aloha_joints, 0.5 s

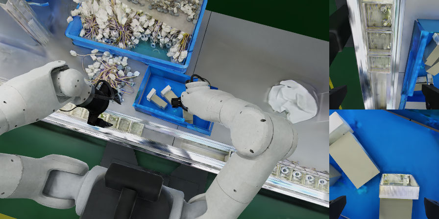R joints -142 79 116 -107 163 19 -17, 398 -70 98, 17 13 -98, 36 -93 -6, 79. L joints 87 64 -81 -134 98 4 48, 245 167 273, 0 -41 -91, 100 0 0, 79. Camera 100 -56 1114, 24 7 -97, 28 -96 1
[1.516, 1.113, -1.405, -2.333, 1.717, 0.075, 0.840, 1.00, -2.470, 1.377, 2.023, -1.869, 2.840, 0.326, -0.293, 0.99]

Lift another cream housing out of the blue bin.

[1.516, 1.113, -1.405, -2.333, 1.717, 0.075, 0.840, 1.00, -2.477, 1.388, 2.008, -1.921, 2.897, 0.292, -0.383, 1.00]
